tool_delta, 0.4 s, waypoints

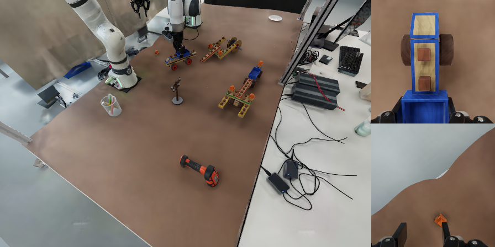R -333 497 1336, 0 100 0, 89 0 46, 48. L -58 654 1067, 2 100 -2, -52 3 85, 53. Camera 765, -1 83 56, 100 2 0

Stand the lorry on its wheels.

R500500500500500500499 L509469497496501500459
